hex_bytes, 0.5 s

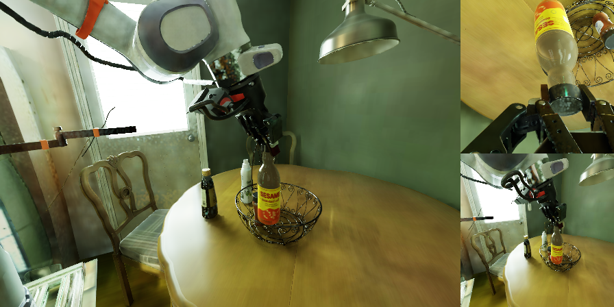R 84 111 422, 39 90 21, -44 -2 90, 36. Camera 469, -1 27 96, 100 5 0

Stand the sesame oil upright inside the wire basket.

54DA03920733802646FFE
